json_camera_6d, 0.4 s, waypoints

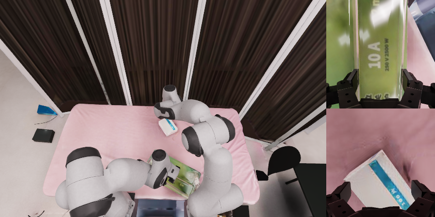R 38 65 1328, -1 57 82, 100 5 -3, 85. L 27 434 1106, 14 64 76, -48 71 -51, 58. Camera 1232, 1 -57 -82
{"right": {"position": [0.038, 0.065, 1.328], "rotation": [0.061, -0.818, 0.573, 0.998, 0.053, -0.030], "gripper": 0.085}, "left": {"position": [0.027, 0.434, 1.106], "rotation": [0.864, 0.294, -0.409, -0.483, 0.714, -0.507], "gripper": 0.058}}

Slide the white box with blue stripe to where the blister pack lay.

{"right": {"position": [0.038, 0.065, 1.328], "rotation": [0.062, -0.817, 0.573, 0.998, 0.054, -0.032], "gripper": 0.085}, "left": {"position": [0.005, 0.385, 1.110], "rotation": [0.868, 0.285, -0.406, -0.474, 0.719, -0.508], "gripper": 0.018}}
